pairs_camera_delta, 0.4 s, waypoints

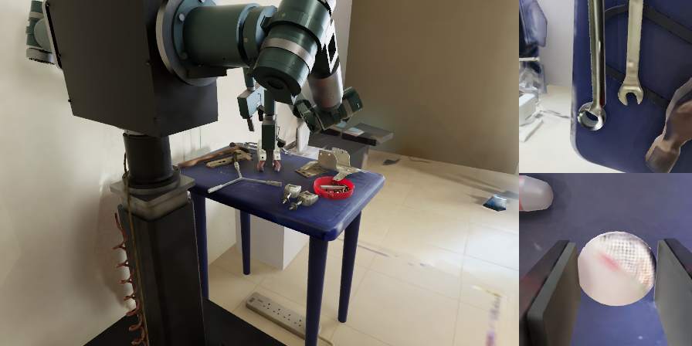R 37 -42 1199, 1 92 39, -10 39 -91, 28. L -13 -213 1433, 13 79 60, -48 58 -66, 79. Camera 488, 0 -92 -39

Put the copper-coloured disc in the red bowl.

R: position x=+123 y=+15 z=-49 rotation rx=+0.5 ry=-9.6 rz=-3.8 grip=-28 | L: grip=+1
